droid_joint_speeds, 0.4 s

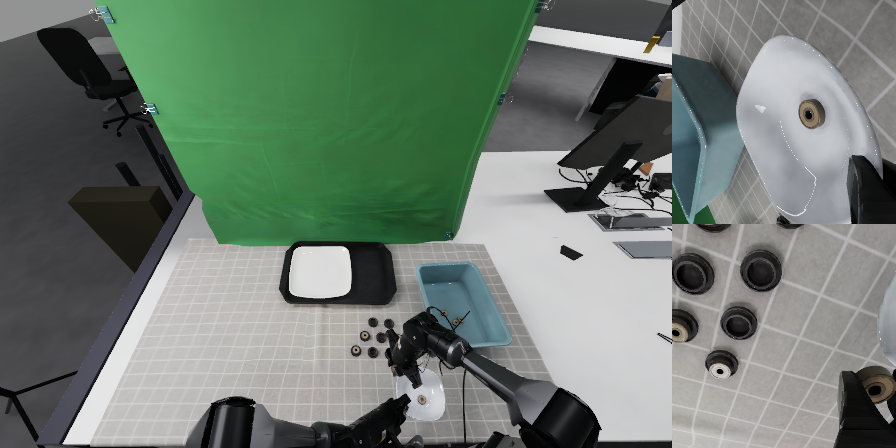R joints 35 86 -56 10 63 101, 193 -115 110, -8 14 -99, -93 -36 2, 21. L joints -88 101 -50 95 22 -26, 106 -124 83, 40 -63 -66, -37 55 -75, 3. Camera -48 33 923, 69 1 -72, 0 -100 -2

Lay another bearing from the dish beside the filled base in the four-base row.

[0.02, 0.47, -0.42, -0.06, -0.05, 0.05, 0.92, 0.00, 0.00, 0.00, 0.00, 0.00, 0.00, 1.00]
